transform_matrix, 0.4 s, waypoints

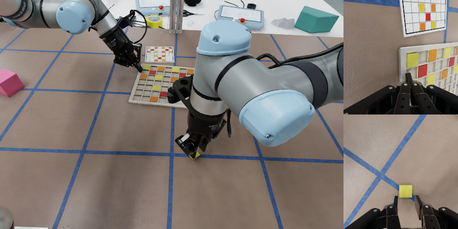R 309 -68 36, 0 0 -100, 59 -81 0, 32. L 670 129 20, -4 -55 -84, -7 -83 55, 0. Camera 14 7 500, 67 -1 -75, 3 -100 3
right matrix: 0.806 0.592 0.000 0.309 0.592 -0.806 -0.003 -0.068 -0.002 0.002 -1.000 0.036; gripper: 0.032
left matrix: 0.997 -0.072 -0.039 0.670 -0.081 -0.834 -0.545 0.129 0.007 0.546 -0.838 0.020; gripper: 0.000

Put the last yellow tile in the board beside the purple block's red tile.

right matrix: 0.806 0.592 0.001 0.314 0.592 -0.806 -0.002 -0.064 -0.001 0.002 -1.000 0.015; gripper: 0.033
left matrix: 0.997 -0.069 -0.043 0.669 -0.081 -0.836 -0.543 0.130 0.001 0.544 -0.839 0.018
